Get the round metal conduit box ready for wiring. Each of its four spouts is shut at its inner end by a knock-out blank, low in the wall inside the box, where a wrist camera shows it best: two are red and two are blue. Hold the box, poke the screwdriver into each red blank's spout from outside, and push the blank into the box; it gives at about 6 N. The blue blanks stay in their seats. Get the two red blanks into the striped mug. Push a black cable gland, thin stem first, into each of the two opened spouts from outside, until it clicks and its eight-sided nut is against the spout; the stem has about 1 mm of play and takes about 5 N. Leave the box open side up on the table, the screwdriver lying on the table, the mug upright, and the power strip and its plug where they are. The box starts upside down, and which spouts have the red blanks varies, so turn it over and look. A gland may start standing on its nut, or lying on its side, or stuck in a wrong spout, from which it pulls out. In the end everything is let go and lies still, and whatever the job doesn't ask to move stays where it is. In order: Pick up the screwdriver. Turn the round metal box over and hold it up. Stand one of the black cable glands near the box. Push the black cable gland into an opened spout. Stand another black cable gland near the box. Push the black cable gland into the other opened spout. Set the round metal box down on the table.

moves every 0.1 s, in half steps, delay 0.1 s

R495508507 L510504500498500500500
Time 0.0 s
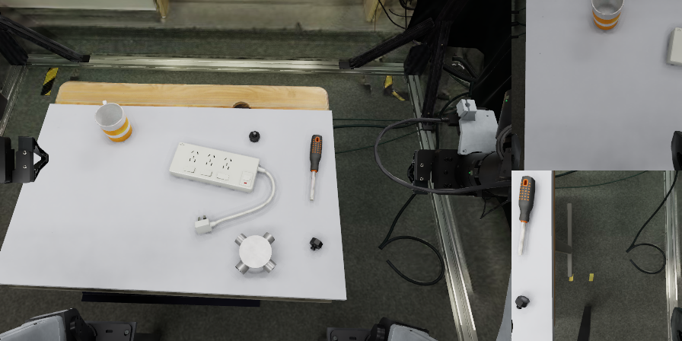C564 R580635316501590543600500499098 L401630319500587549600501498098

R489514516498500502500 L520510499496500499500
R478532533494502501500 L543522497490500498500
R467544549492504501500 L560534496486498498500
R474540542494506501500 L548528494488496498500
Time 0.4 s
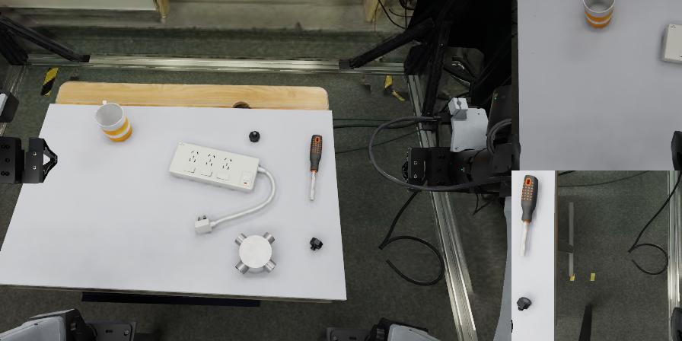C564 R577638319499591541600500501098 L406632319502588547600501495098

R476542545496510501500 L548530492486492498500
R475540548498512500500 L552532491486490498500
R468550555496510499500 L565542489482490499500
R472542546496508499500 L548538490484490499500
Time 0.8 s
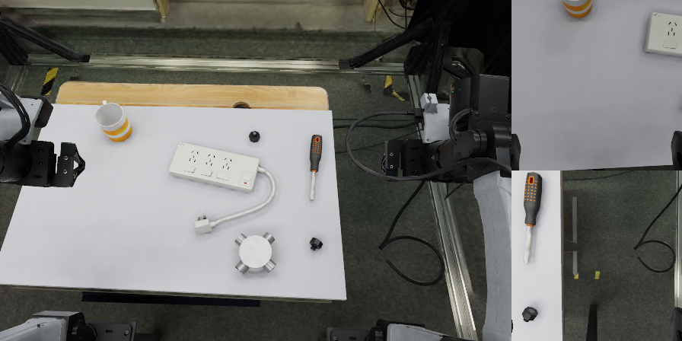C564 R571646326499593537600501500098 L416636318503591542600500493098

R476542547496510499500 L544538491484488499500
R473542548498512500500 L551540489484488501500
R464552555496510499500 L565544487484490501500
R470546544496510499500 L553538489486490502500
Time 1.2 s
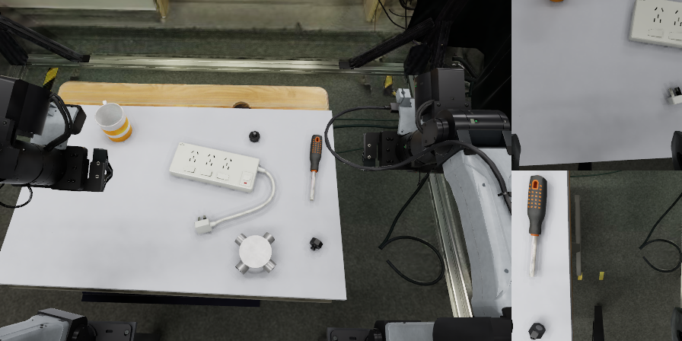C564 R566653333499594534600501498098 L427641317504593535600498493098

R472548542496510499500 L549538488486486502500
R470548544498510500500 L553538489487486502500
R463556548496510499500 L565544487485488504500
R469548539496508499500 L553538489487490504500
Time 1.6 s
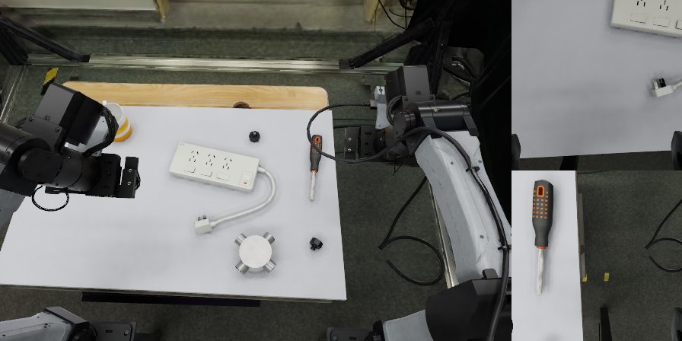C564 R560661339500595531600501496098 L437647315504596529600498494098

R469550539496510497500 L550538490487488504500
R468548541500510498500 L553538489489488504500
R461556548498510498500 L564544485487488504500
R468546541500508498500 L551538487489490502500
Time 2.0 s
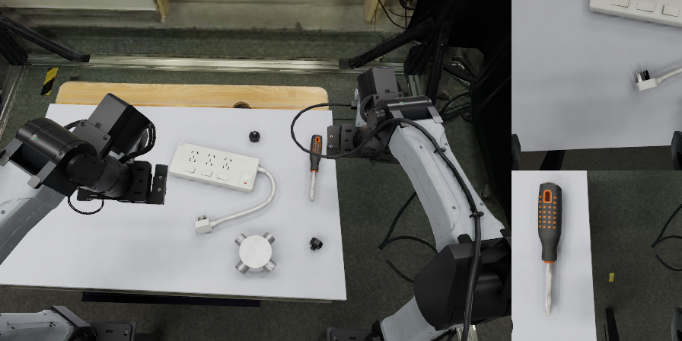C564 R554670345501596528600501494098 L448652313503597522600498495098

R468546541500510498500 L549538486489488504500
R468540545502510498500 L554540483489488504500
R459546552502510498500 L567546479489490504500
R466536545502508498500 L553536485491492503500
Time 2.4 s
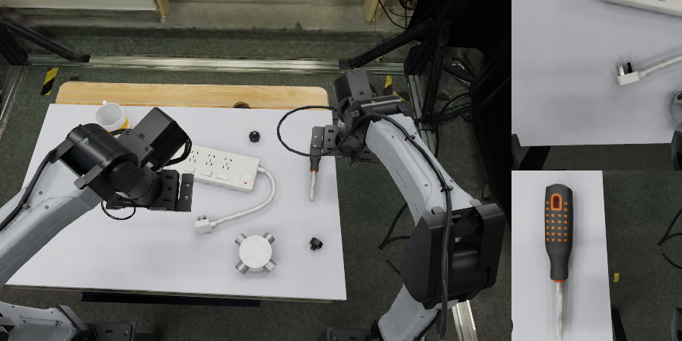C564 R549680350502597525600500492098 L458659311502599517600499497098

R471530540504508499500 L553534485491490503500
R475524536504508499500 L556534481491490503500
R473526540504508499500 L569540477489492502500
R478524533504508499500 L560530482492492501500
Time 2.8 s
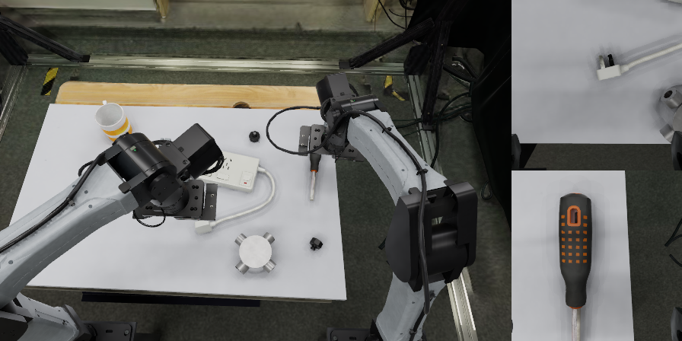C564 R544687355502597524600500490098 L467665308499599513600501498098

R483518526502506498500 L560528482492490499500
R488510520502506498500 L562528480492490499500
R488508520502506498500 L574536474490492498500
R491506517503504496500 L559532476490494500500
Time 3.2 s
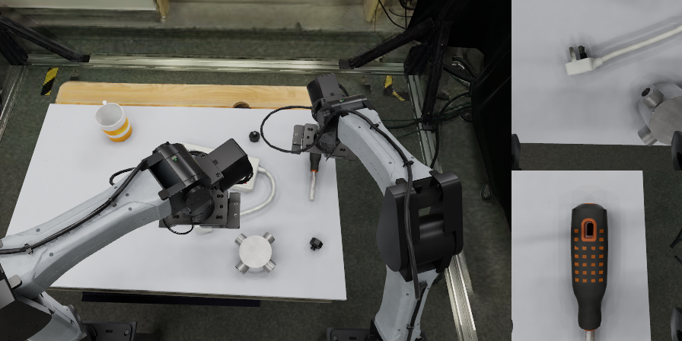C564 R541691357502597524599501488098 L478671305499600510600501500098

R494502513 L557534475490492500500
R496498511 L557532475490490500500
R498494510 L564534472490492500500
R498496510 L553530475490494500500
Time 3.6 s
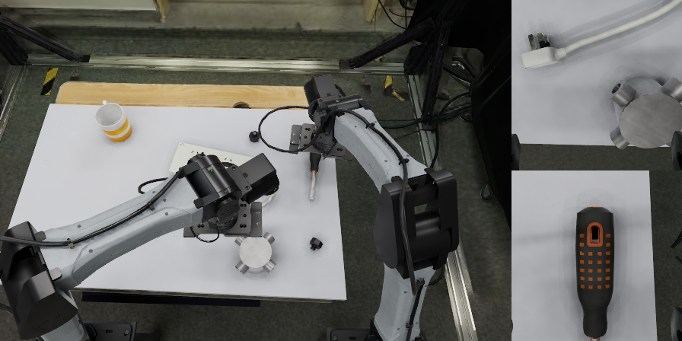C564 R540693358503597524599500488098 L488677302500600506600500501098

R499496508 L541528477492494501500
R499498506 L532520481492492501500
L529518483494494501500
L527518482493494503500
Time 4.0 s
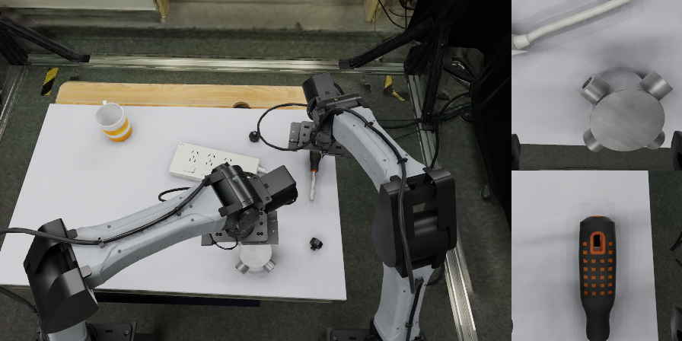C564 R540692360504597525599500487098 L495681300501600504600499503098

R503502496 L521516483493496503500
R501500496 L515514484493496503500
L513512486493496503500
L513512486493496505500
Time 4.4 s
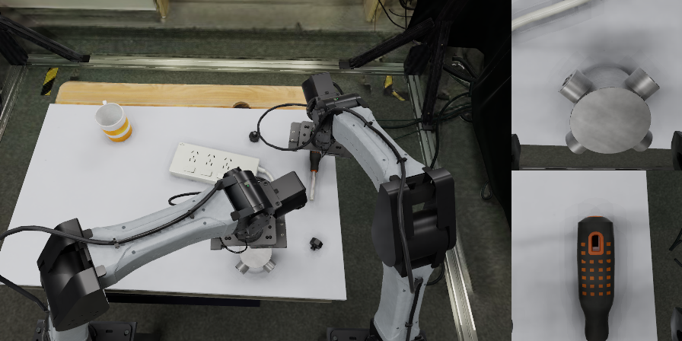C564 R540692359504597525599499487098 L498683298501600502600499504098

L515512486495498505500
L511512486495498505500
L502510486495498505500
L500506490495498505500
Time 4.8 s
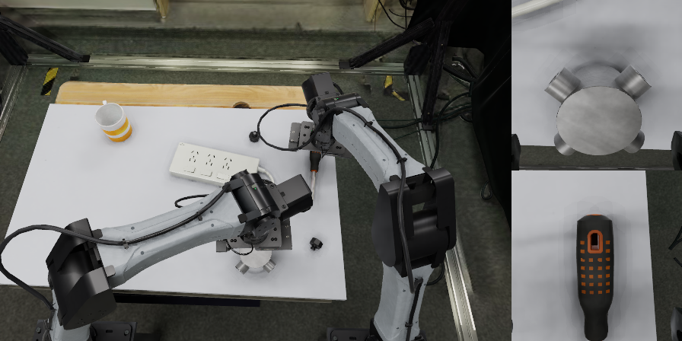C564 R540692359504597525599499487098 L501685297501600502600499504098

L497506491495498505500
L497506491495498505500
L497506491495498505500
L497504491495498505500
L495504491495498505500
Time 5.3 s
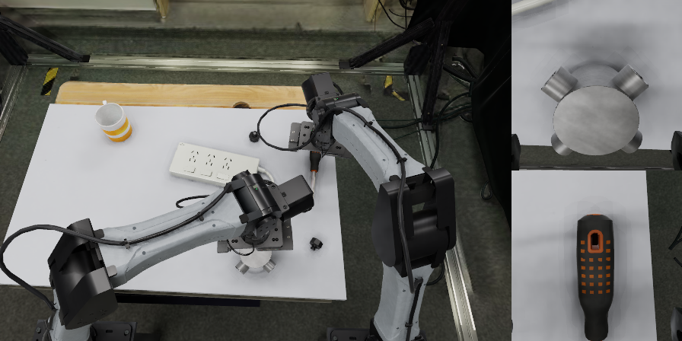C564 R540692359504597525599499487098 L501685297501600501600499505098

L493502491
L493500493
L495500495
hold
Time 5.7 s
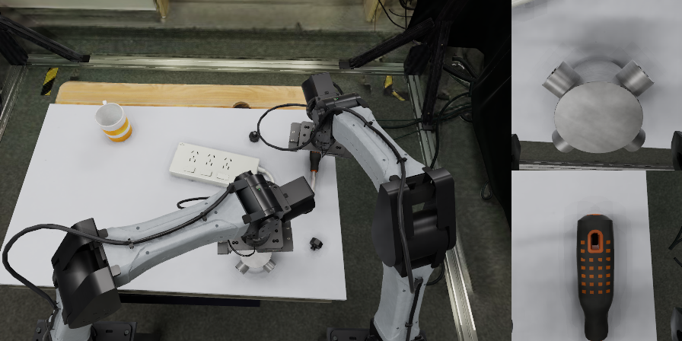C564 R540692359504597525599499487098 L501685296499600499600501505098

hold
hold
hold
R502506502500500502478 L502508498
R503514507500500502478 L503514496
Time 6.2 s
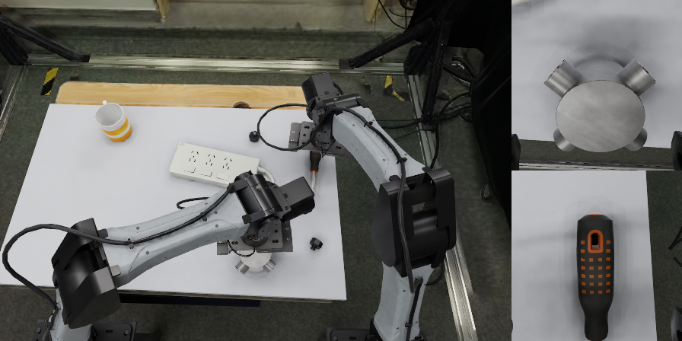C564 R540692359504597525599499487093 L501685296499600499600501506098

R504528511500502502470 L505532493
R505540517502502502481 L505548493
R505538515502500502490 L503548494
R506534513502500502492 L504546499
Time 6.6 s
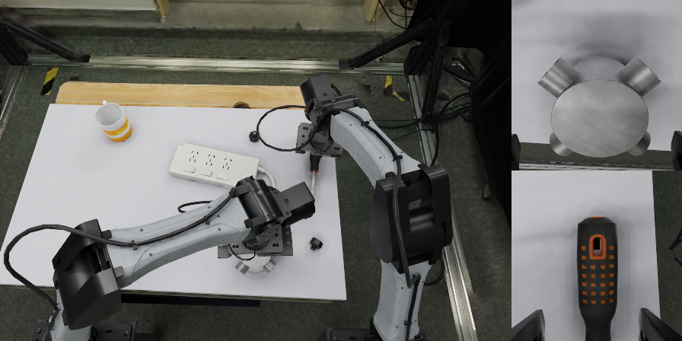C564 R539695360504597524599499487058 L501689295498600499600502505098

R507534509500500500492 L508538501
R507536505 L506536501
R510536504 L506532501
R512532502 L504532501
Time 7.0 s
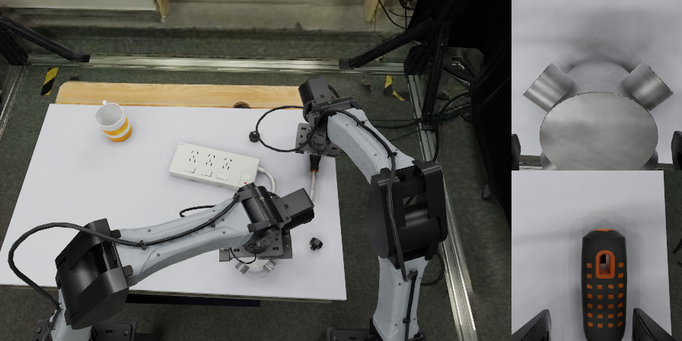C564 R539698362504597525599499487050 L501693294499600499600502505098

R512526500 L502526500
R513528498 L500526500
R513530498 L500526500
R511530498 L500526500
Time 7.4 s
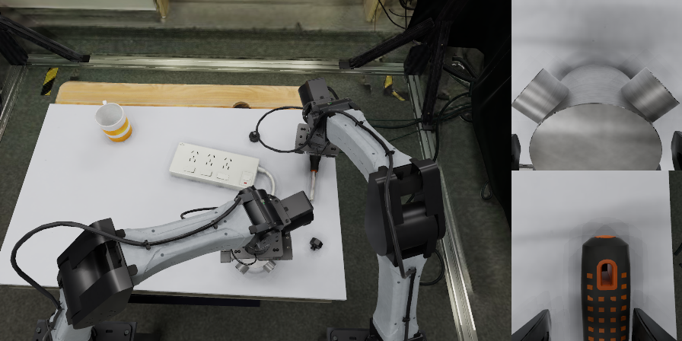C564 R539700363504597526599499487050 L502696294499600499600501505098

R511526496498500500492 L500522500500502500492
R511522496498500500492 L498518500500500500492
R511518494 L498514500500500500495
R511516496 L498512500
